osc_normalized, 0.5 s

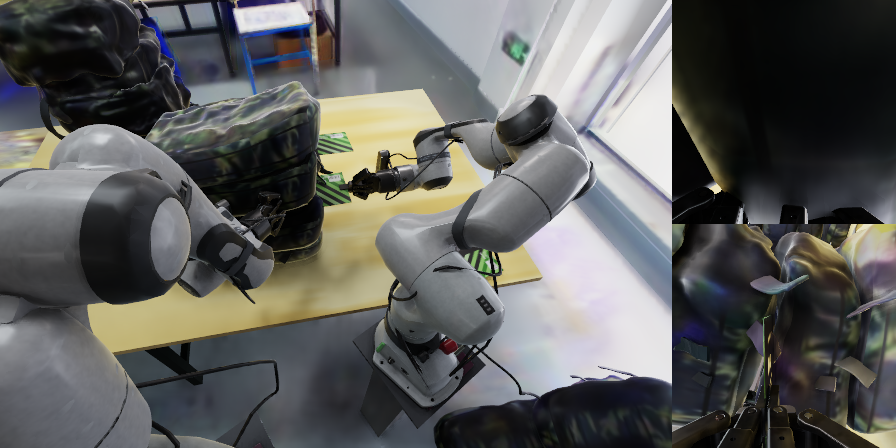R 464 -403 227, 41 91 -2, 1 -2 -100, 4. L 448 -193 321, 43 -88 -18, 21 -10 97, 24. Camera -136 54 1000, 50 -36 -79, -58 -81 0

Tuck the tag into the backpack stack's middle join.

[0.002, -0.002, 0.002, -0.006, -0.004, 0.001, 1.00, -0.058, 0.031, -0.240, -0.104, -0.229, -0.001, 1.00]
